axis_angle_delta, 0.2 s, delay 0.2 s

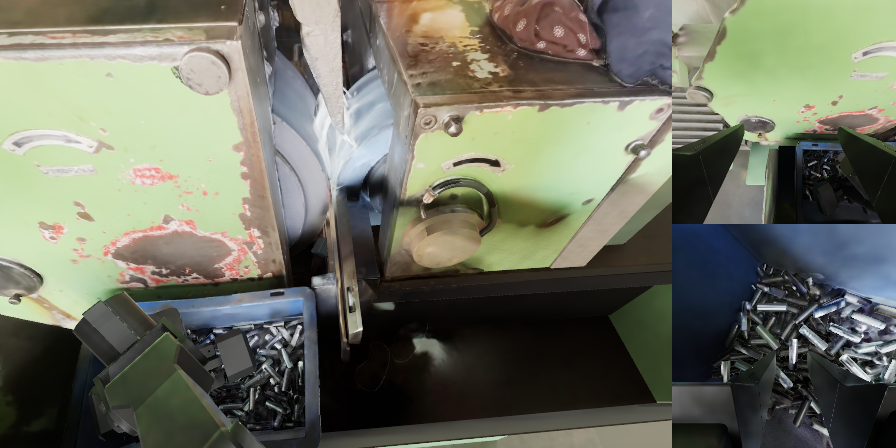R 337 104 87, 28 26 -93, 39 -91 -14, 28. L 354 250 411, 78 -1 -63, -1 -100 1, 86. Camera 179 -101 640, 60 -5 -80, -8 -100 0

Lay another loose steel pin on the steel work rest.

right position: 0.0 0.1 -0.5; rotation: -0.03 0.10 -0.99 1.6; gripper: 1.5
left position: 0.0 0.0 0.0; rotation: 0.03 -1.00 -0.02 0.1
